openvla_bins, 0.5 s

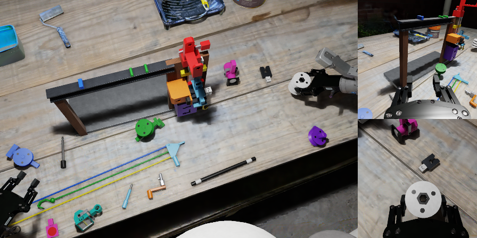R 411 -121 1092, -58 -11 81, 51 -82 25, 56. L -376 155 824, 45 -80 39, 89 38 -25, 35. Camera 1067, 0 -39 -92

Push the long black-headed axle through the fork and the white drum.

92 114 90 161 136 94 55 128 128 158 87 111 113 131
